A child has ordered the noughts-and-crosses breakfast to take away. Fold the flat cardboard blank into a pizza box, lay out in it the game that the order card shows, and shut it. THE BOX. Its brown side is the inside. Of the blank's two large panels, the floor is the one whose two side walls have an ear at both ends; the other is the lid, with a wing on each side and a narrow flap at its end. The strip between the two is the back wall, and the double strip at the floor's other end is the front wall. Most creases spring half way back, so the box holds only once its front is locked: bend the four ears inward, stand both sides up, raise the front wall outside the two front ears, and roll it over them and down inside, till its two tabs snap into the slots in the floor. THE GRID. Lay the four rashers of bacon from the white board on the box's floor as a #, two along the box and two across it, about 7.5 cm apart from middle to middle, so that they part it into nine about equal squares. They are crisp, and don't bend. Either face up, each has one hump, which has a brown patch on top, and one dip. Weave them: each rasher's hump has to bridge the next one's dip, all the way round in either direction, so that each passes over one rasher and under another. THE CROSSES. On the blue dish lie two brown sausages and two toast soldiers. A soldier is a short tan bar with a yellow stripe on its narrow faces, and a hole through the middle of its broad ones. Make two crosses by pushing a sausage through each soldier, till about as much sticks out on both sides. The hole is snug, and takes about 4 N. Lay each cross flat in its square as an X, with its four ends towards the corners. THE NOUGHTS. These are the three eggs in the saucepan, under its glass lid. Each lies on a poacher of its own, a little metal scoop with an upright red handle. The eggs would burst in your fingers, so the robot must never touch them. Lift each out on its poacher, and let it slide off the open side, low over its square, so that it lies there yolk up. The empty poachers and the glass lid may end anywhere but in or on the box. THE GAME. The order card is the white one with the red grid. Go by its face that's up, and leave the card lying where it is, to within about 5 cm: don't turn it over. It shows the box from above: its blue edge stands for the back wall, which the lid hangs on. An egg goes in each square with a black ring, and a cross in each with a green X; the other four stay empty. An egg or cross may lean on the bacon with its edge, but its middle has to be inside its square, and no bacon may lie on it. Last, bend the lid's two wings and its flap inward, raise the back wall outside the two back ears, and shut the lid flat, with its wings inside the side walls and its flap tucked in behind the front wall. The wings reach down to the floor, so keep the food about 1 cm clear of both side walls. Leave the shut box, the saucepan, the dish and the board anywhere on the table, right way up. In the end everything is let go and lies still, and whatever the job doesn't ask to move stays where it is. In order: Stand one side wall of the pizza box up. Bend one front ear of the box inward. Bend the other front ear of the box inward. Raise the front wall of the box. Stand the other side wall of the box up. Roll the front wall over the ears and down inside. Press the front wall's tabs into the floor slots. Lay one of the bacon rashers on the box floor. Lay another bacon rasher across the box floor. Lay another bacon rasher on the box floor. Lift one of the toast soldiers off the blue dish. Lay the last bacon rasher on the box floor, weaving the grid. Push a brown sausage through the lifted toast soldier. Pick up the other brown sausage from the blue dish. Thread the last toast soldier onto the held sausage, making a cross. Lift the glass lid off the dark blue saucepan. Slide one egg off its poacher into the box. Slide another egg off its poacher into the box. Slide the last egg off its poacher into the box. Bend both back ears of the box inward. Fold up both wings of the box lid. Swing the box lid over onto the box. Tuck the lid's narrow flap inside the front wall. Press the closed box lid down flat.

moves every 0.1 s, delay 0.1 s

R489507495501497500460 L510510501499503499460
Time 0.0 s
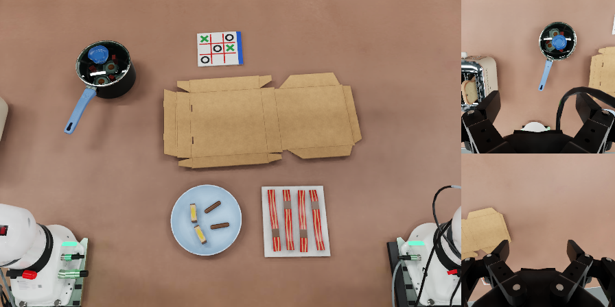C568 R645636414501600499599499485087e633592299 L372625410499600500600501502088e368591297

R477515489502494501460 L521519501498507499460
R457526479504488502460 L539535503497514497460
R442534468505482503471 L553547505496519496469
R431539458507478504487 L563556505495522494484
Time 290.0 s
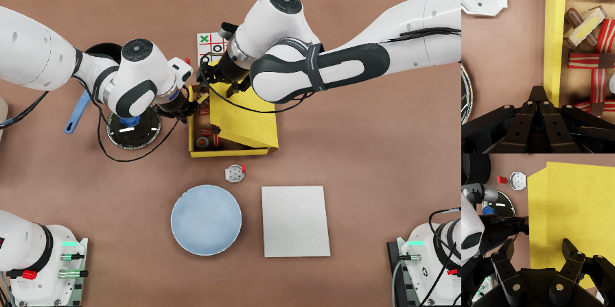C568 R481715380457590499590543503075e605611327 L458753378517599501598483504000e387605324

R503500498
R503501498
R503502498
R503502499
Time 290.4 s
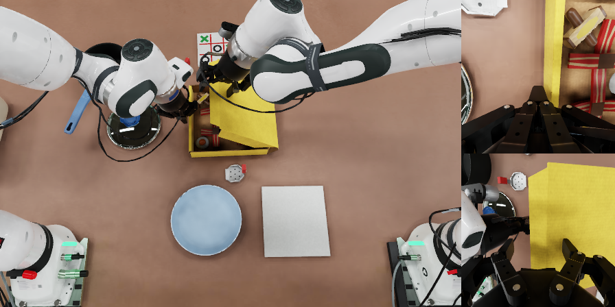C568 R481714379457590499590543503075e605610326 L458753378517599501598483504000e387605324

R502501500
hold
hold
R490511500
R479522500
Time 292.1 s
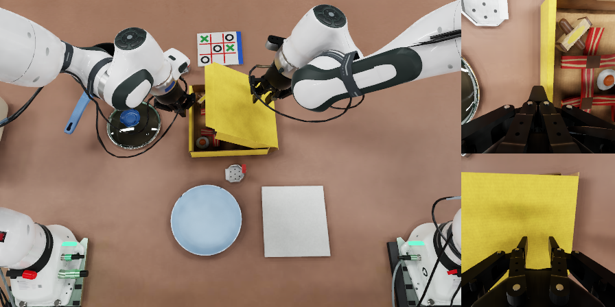C568 R520734382468595500595532501021e617605324 L457741380518598501598482500000e383600318

R545549496500498499479 L496456490503533515500
R529556498500498499495 L500463493502538516500
R507552498 L503468496500541517500
R489549498500496501500 L505470498499542517500
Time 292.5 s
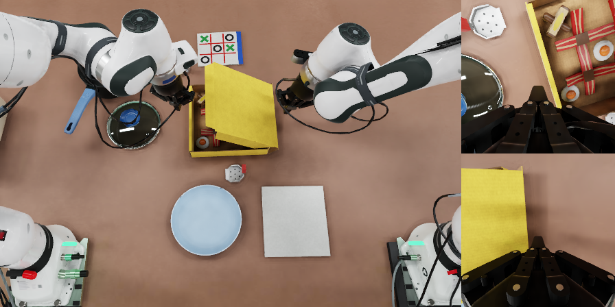C568 R535746381472596500596528500000e619606326 L455731378505600500595496468000e383596310

R481535499500496502500 L507470499497542517500
R481522501500497502500 L509471500495542516500
R483512504500498502500 L512473500493542516500
R486506506 L516476500491542516500
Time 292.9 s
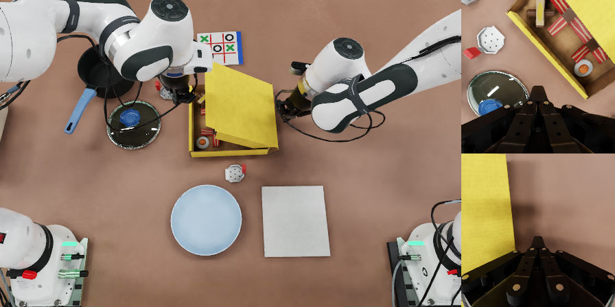C568 R535755379473596499596527502000e616610330 L456722378487599501570510430000e385596310

R487505506 L521481500488541516500
R488506504 L525485501486541516500
R489506503 L529491501484539516500
R491506501 L532496502483538516500
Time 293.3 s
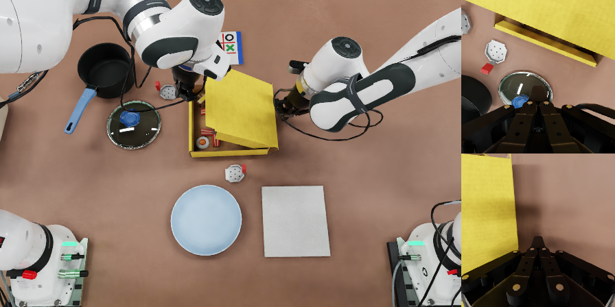C568 R533755380472596500596528502000e615611331 L459714378470595501531511406000e389600314

R495505501 L527501501486525511500
R498502501 L520504500491514506500
L512504500495505503500
R501498500 L505501500497502502500
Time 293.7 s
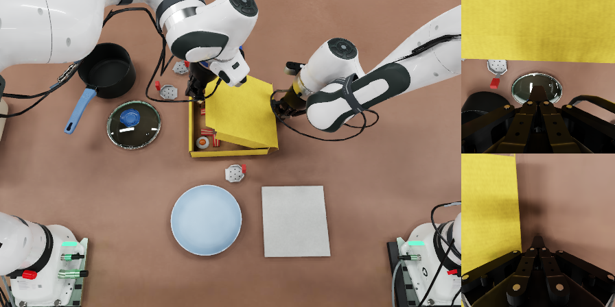C568 R531757381471596499596529502000e614613333 L465714378461592500505502400000e395606322

R501497500 L503497499498501502500
R502498500 L502496498
R502498499 L503497498
R502498499 L504500497
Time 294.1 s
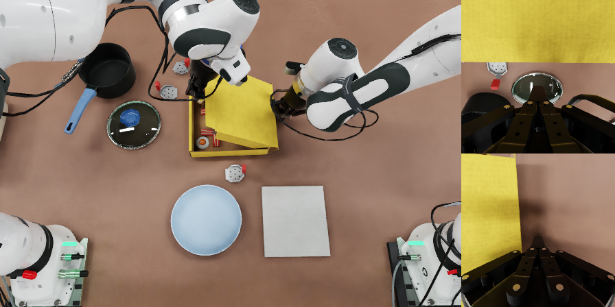C568 R531757381471596499596529502000e614613333 L465713379460592499504500400000e396607323

R502498499 L503502498
R502498499 L501503499
R502498499 L499502501
R502498499 L499501501
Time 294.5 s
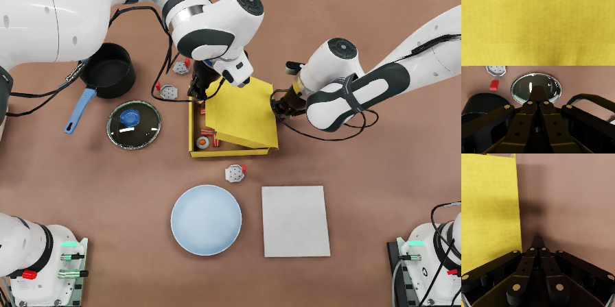C568 R531757381471596499596529502000e614613333 L466714378459591498503499400000e397608323

R502498499
R502498499
R502498499
R502498499
R502499498
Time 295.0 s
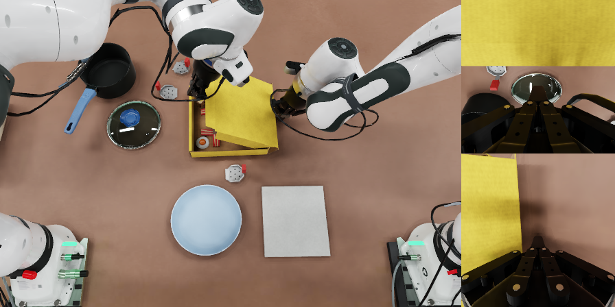C568 R531757381471596499596529502000e614613333 L466714378459591498504499400000e397608324

R502499498
R502500498
hold
hold
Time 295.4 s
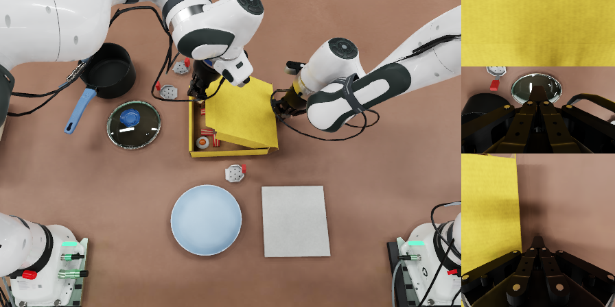C568 R532757381471596499596529503000e615612333 L466714378459591498503499400000e397608324

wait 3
R497500501 L503496500
R494500501 L507493501
R491500501 L506494501
R488500501 L505496500
R489500501 L507504500
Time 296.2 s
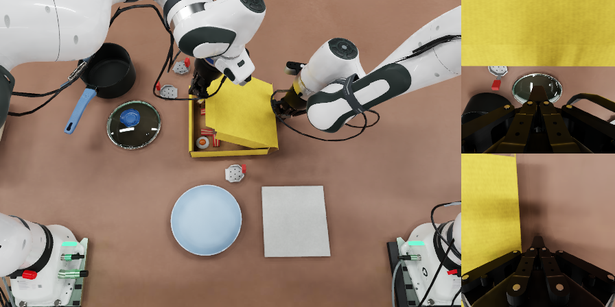C568 R532757380471596499596529503000e614612333 L467712378460591499503500400000e397608323

R490500502 L509510500
R492501503 L512516501
R493501504 L515520502
R494501504 L516522503
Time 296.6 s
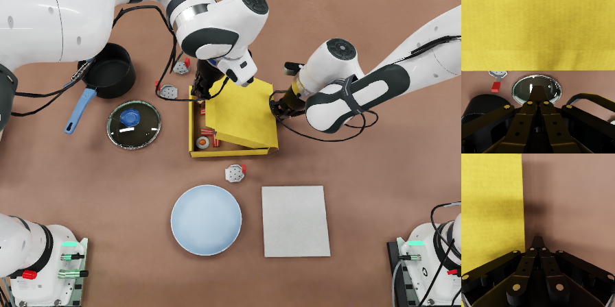C568 R530756380471596499596529504000e614612332 L470714378460591498503499400000e399609324

R494502503 L516523504
R496503502 L514522506
R497504501 L513521507
R498504500 L513520508
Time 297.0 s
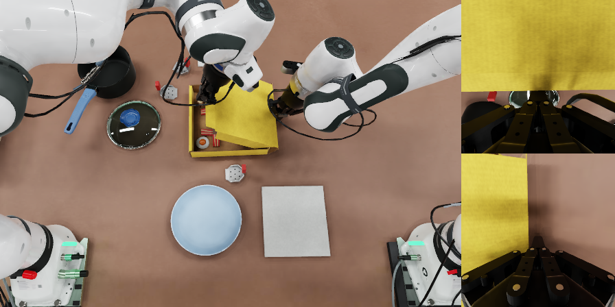C568 R529756381472596500596528504000e613612332 L472718377459591497503498400000e401612326

R497503500 L514519507
R496502500 L515518507
R496502500 L516517506
R496501500 L515514506
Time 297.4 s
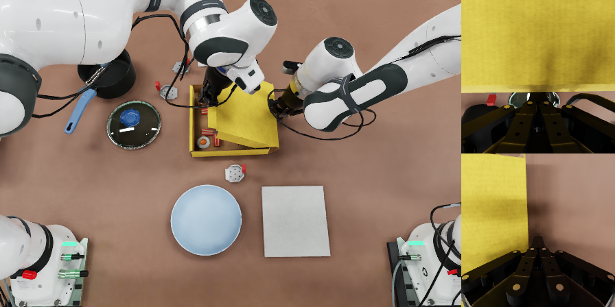C568 R530756381472596499596528503000e613613333 L473721377458591497504498400000e403615328

R497500500 L514512506
R497499500 L512510506
R497498500 L511508506
R497498500 L510508506
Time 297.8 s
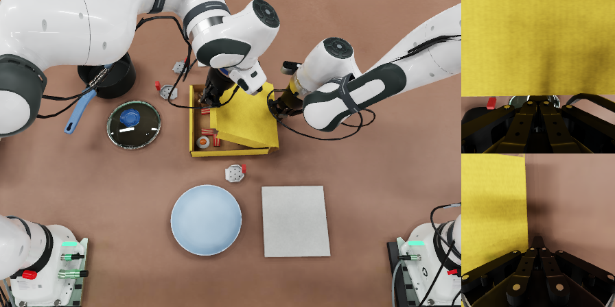C568 R529757381472596499596528503000e613613333 L474723377458591496504498400000e404616329

R498498500 L510508505
R498498500 L509508504
L507506503
R498498499 L506505502
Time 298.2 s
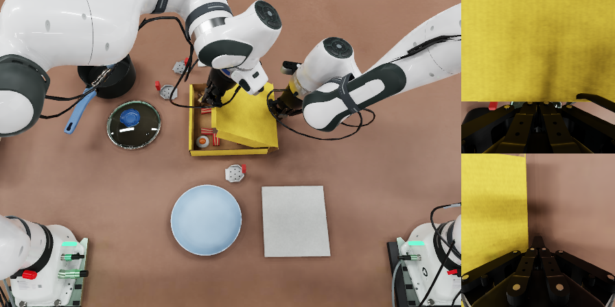C568 R529757381472596499596528503000e613613333 L475723378458591498504499400000e405617329

R498498499 L506505502
R498498499 L506505502
R498498499 L506505502
R498498499 L506505502
R498498499 L506505502
R498498499 L500500502
R498498499 L494496502
R498498499 L486490501
R498498499 L477484501
L470478499
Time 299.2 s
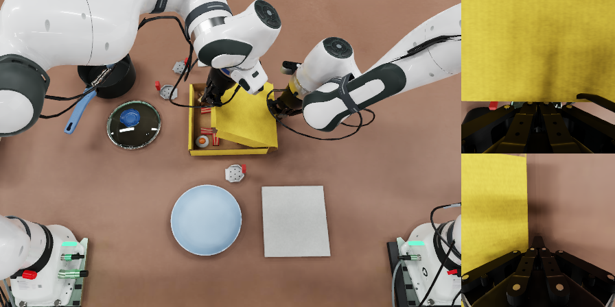C568 R529757381472596499596528503000e613613333 L475723379458591498504499400000e404616329

L465472496
R504501501 L474465492500502491500
R506502501 L485459488499502484500
R506502501 L499456487500502476500
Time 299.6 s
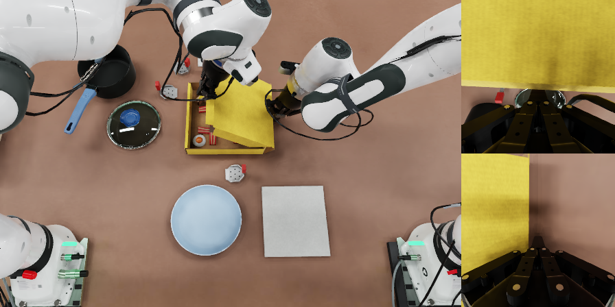C568 R527756381471596499596529503000e613613333 L474717382466594499505500400000e398611326

R506502501 L505455488501502472500
R506502501 L505464488501501475500
R505502501 L501474488501501479500
R504502500 L493487487500501488500
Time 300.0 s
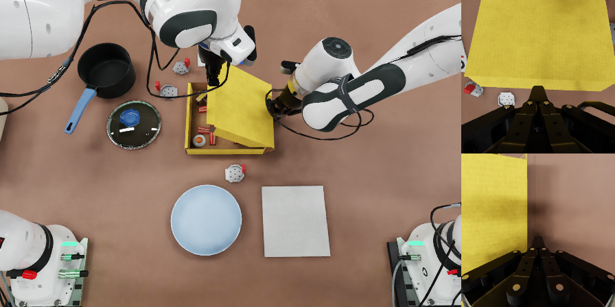C568 R528756381471596499596529503000e613613333 L482705382493600500504500400000e390603319

R503501499 L487496487500501495500
R502501498 L484501487
R501501498 L484501488
R501500498 L484500489
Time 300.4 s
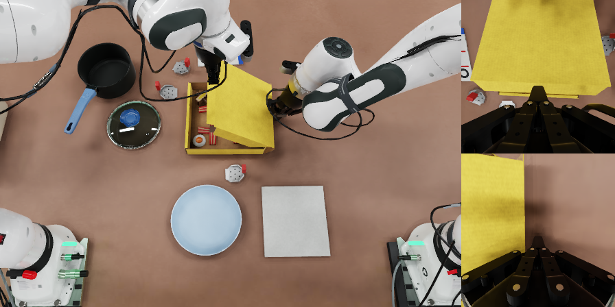C568 R529757381471596499596529502000e613613333 L483703381500600501503501400000e388600315

L484499490
L484499491
L486499493
L490499494
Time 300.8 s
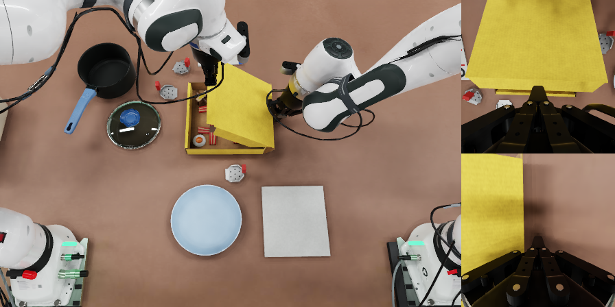C568 R529757381471596499596529502000e613613333 L481703380501600499503499400000e387599314

L495500496
L499500498
L502501500
L503501501
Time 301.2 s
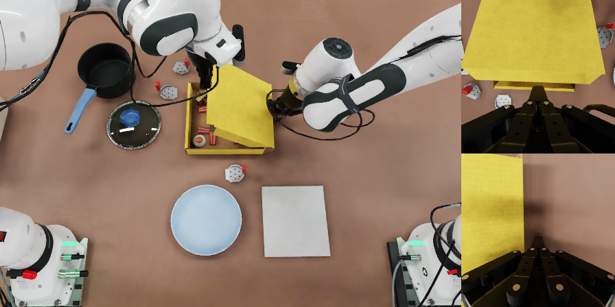C568 R529757381471596499596529502000e613613333 L478703378500600501503501400000e386597311

L503501502
L503501502
L503501502
L503501502
L503501502
L503501502
L503501502
L503501502
L503501502
L503501502
L502501501
hold
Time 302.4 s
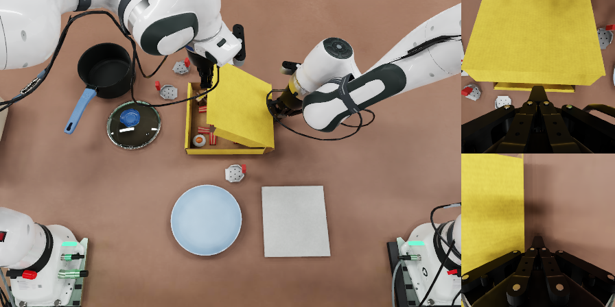C568 R529757381471596499596529503000e613613333 L479703379500600500503500400000e386597311

hold
hold
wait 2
L509496502
L518492504
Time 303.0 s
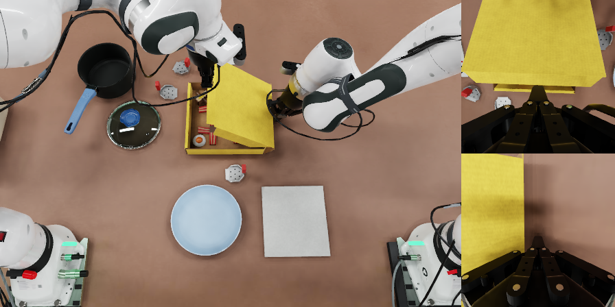C568 R529757381471596499596529503000e613613333 L479703379501600500503500400000e386598312

L531504505500502501500
L539518505
L533534505500502502500
L524545505
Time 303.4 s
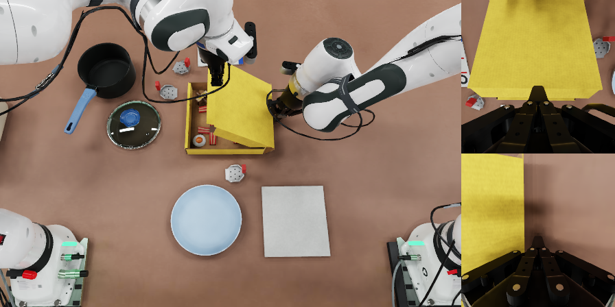C568 R529757381471596499596529503000e613613333 L487703379502600500500500400000e389601316

L503548506
L487545507
L476541507503499501500
L469539504504499501500
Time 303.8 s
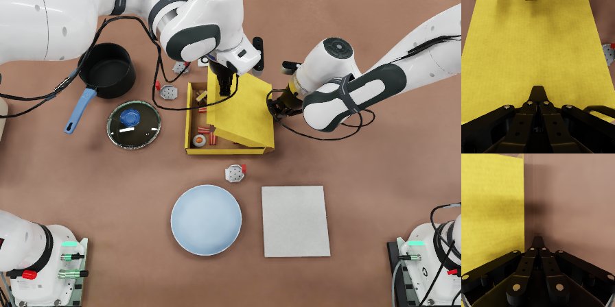C568 R529756381471596499596529503000e613613333 L490717380501600496499496400000e392606324

L467540500504500501500
L468542499504500501500
L471545498503500501500
L475548498503500501500
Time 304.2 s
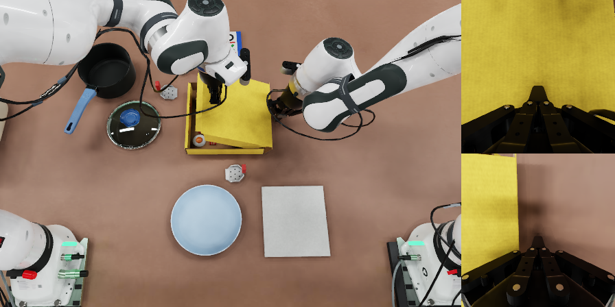C568 R529756381471596499596529503000e613613333 L482729381501600497500497400000e391608326

L481543498
L487538497
L492530497
L494523497
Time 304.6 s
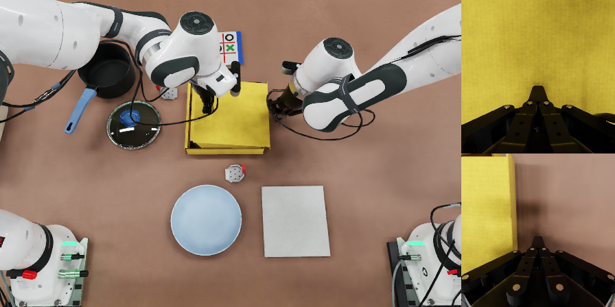C568 R529756381471596499596529503000e613613333 L477741381501600497499497400000e391610330

L496517497503499501500
L497513497503499501500
L497508497503499501500
L497505498503499501500
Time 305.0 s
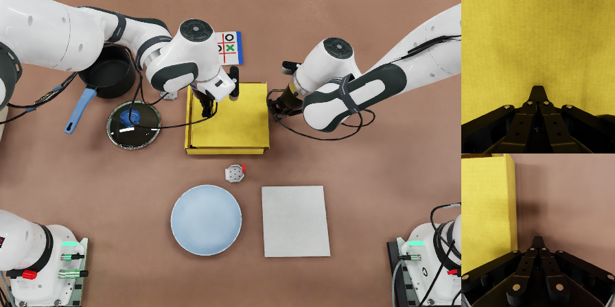C568 R529756381471596499596529503000e613613333 L477746381501600497499497400000e392612332

L497504498503500501500
L497504498503500501500
L492495498503499501500
L487487498503499500500
L468485498503499499500
L450484497503499498500
L435486494502500498500
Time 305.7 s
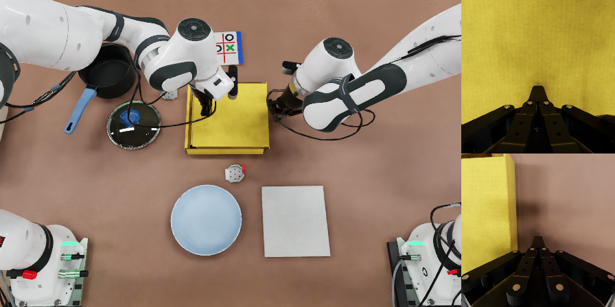C568 R529756381471596499596529503000e613613333 L475746382502600498499498400000e390611331

L427489491502500498500
L435491488
L446492486502500499500
L465495485
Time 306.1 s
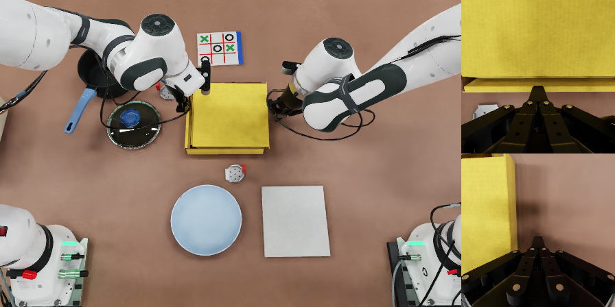C568 R529756381471596499596529503000e613613333 L458745384505600498499498400000e382606328

L480498485
L489504486
L494509488
L496512490
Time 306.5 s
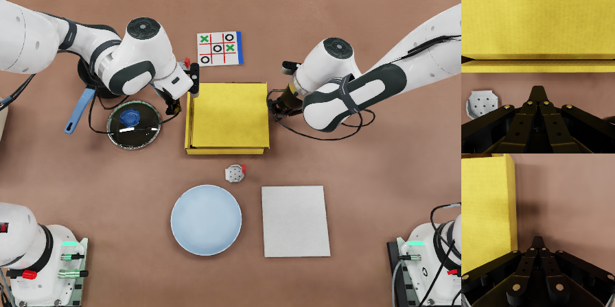C568 R529756381471596499596529503000e613613333 L452745383506600498499498400000e379604326

L498516492
L501517494
L504517494
L504513495
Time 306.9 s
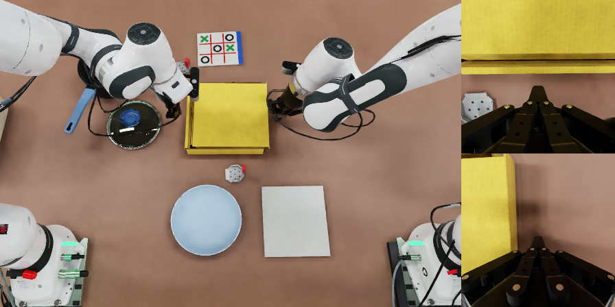C568 R529756381471596499596529503000e613613333 L452749382506600498499498400000e380605327

L502508497
L501503499
hold
L500501501503499501500
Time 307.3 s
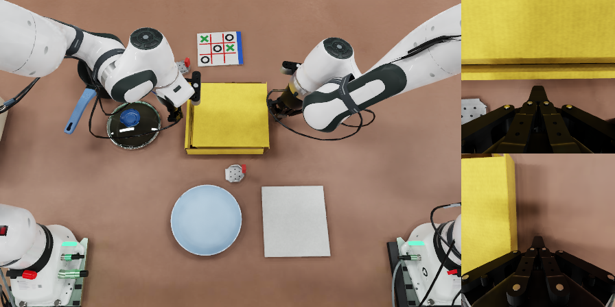C568 R529756381471596499596529503000e613613333 L453751381506600497498497400000e381606328

hold
hold
L500501498
L499500498
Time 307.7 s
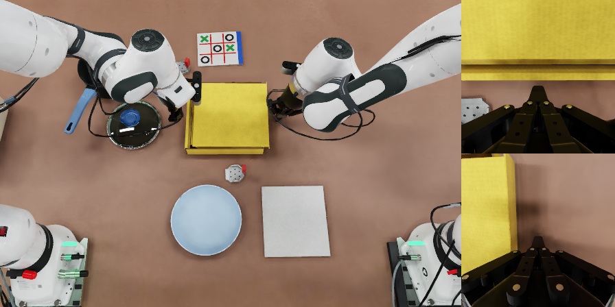C568 R529756381471596499596529503000e613613333 L453751381505600499499500400000e381606328

L498500498
L498500498
L498500498
L498500498
L498500498
L498499499
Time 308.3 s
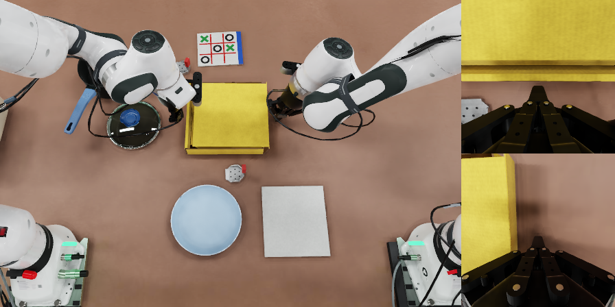C568 R529756381471596499596529503000e613613333 L453751381505600500499500400000e382606328

L499499499
L499498500
L499498500
R491497500500502500500 L501501501501499500500
R483495500500504500500 L504503501502499500500
R479494500500504500500 L506503500
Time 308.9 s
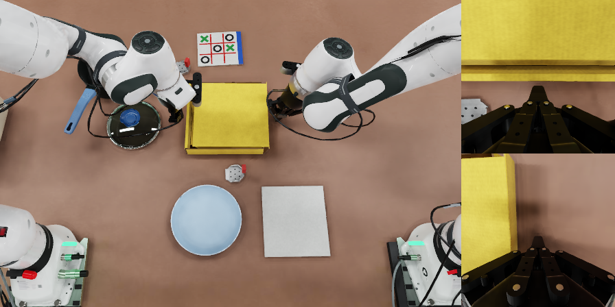C568 R529756381471596499596529503000e613613333 L453752381505600500500500400000e382606328

R478495500500504500500 L507503499
R480497501 L508502499
R482499502 L508502501
R484500503 L509502502
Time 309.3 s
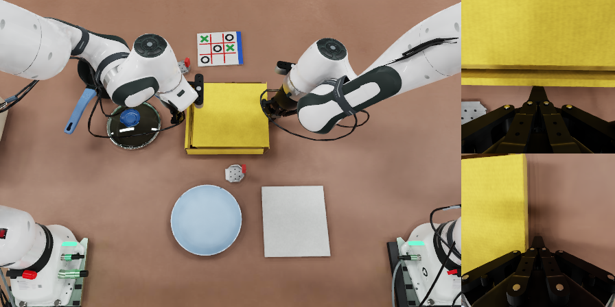C568 R524755380471596500596529501000e611613332 L455752380505600502500502400000e383606328

R484501503 L510502503
R484501503 L512502504
R482502503 L515502504
R480502503 L518501505
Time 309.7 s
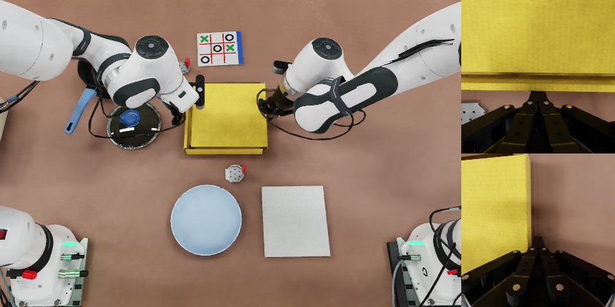C568 R522754380471596500596529500000e609613331 L455752380505600502500502400000e384606328

R478502502 L521501505
R476502502 L523501505
R473502502 L525501505
R471501502 L526501505
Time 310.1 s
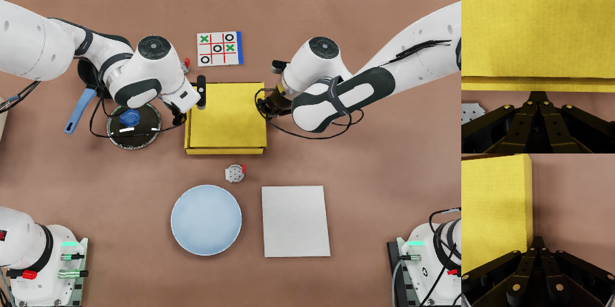C568 R521755380473596500596527500000e608613331 L456752380503600502500502400000e384606327

R470501502 L527501505
R471502502 L527501505
R472502502500501503500 L527501505
R473502502500501503500 L526501505
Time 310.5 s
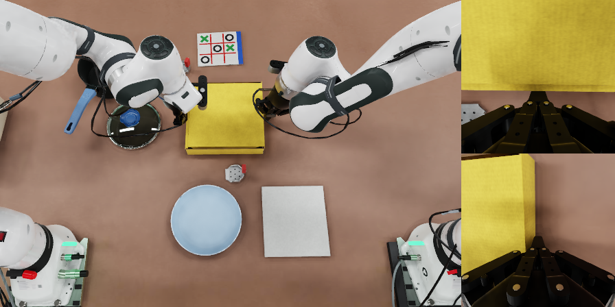C568 R520755380474596500596526500000e607613331 L456752380503600502500502400000e385606327

R473502502500501503500 L526501505
R473502502500501503500 L526501505499500497500
R473502502500501503500 L526501505499500497500
R473502502500501503500 L526501505499500497500
R473502502500501503500 L526501505499500497500
R479502502500501503500 L520501505499500497500
R484502502500501503500 L513501505499500497500
R490502502500501503500 L506501505499500497500
R496502501500501503500 L499501505499500497500
R503502501500501503500 L493501505499500497500
R510502501500501503500 L487502503
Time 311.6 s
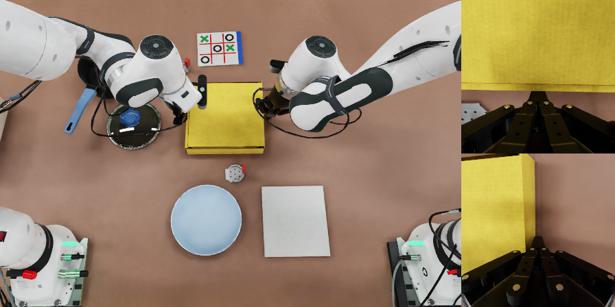C568 R521754381473596500596527500000e607613331 L456752380503600502501502400000e384606327

R517495499 L480494500
R522487499 L475485499
R525468498 L472465497
R527451497 L470447496
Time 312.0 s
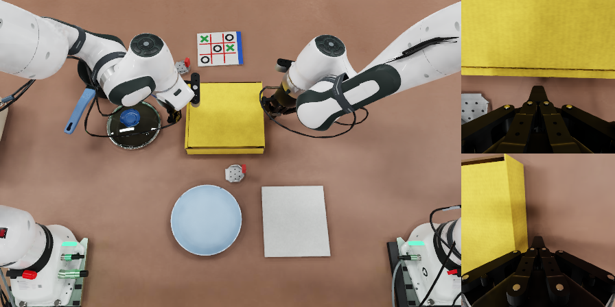C568 R526753382471596500596529498000e613611330 L450751382505600502502501400000e381604325

R529440495500499501540 L468436494500502500540
R530435493500499500540 L466432492501502502540
R527444493501499499540 L469441490501502503540
R523455493501499499540 L473452489500501503540
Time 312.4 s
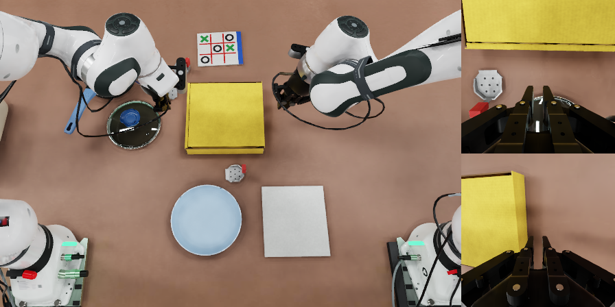C568 R532738383470595500595530498021e619603322 L444736383507600502502501400020e377597314

R514473493501499499532 L482470490500501502535
R507486493500499500518 L490484492499502501522
R501495495499500501505 L495494493498502500510
R498498496 L499498494497502499500
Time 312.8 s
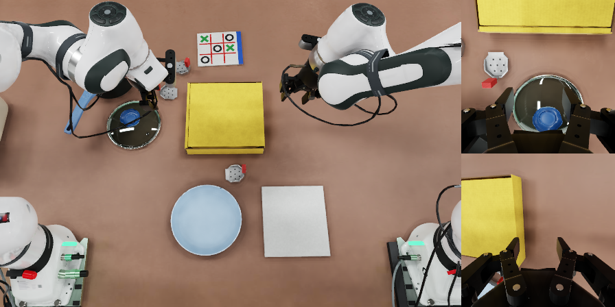C568 R538729382473596501596527499060e621597312 L439727382504600504501504400060e378592301

R497498498 L500498495497501498500
R496497499 L501497495497501498500
R496496499 L501497496
R497497500 L501497498
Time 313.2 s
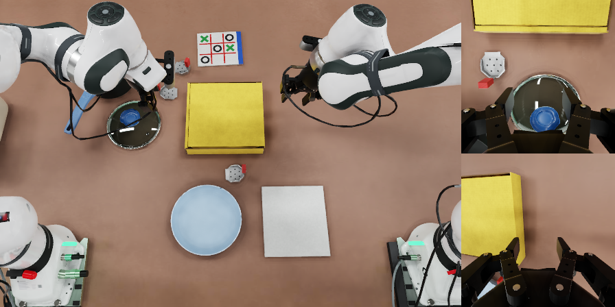C568 R538730381472596500596528499060e621597312 L439727381505600502501502400061e378592301

R498497500 L501496499
R499497501 L500496500
R499498501 L500496501
R499498501 L500497501
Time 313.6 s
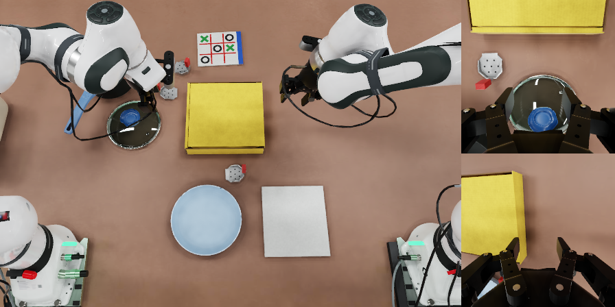C568 R537729380471596500596529499060e621597312 L439727380505600501500501400061e378592300

R499498501
hold
hold
hold
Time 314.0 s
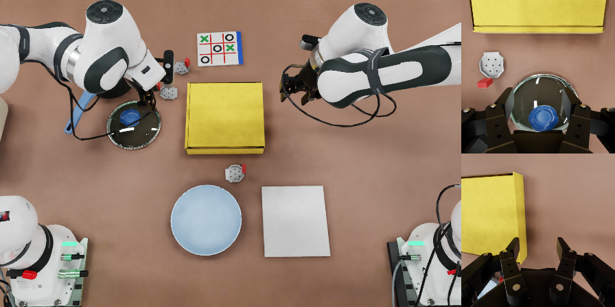C568 R537729381471596500596529499060e621597311 L439726380505600502500502400061e378592299

hold
hold
hold
hold
